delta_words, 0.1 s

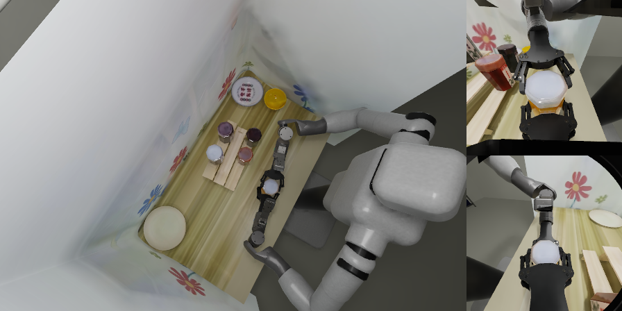R 173 1108 77, -22 38 -90, -97 0 24, 71. L 173 1173 77, 30 35 89, 95 0 -32, 70. Camera 1259, 0 98 20, 100 0 0

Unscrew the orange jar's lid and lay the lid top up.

R left 1 up 18 tipaway 0 close 41 L left 2 down 1 near 1 ccw 1 close 40
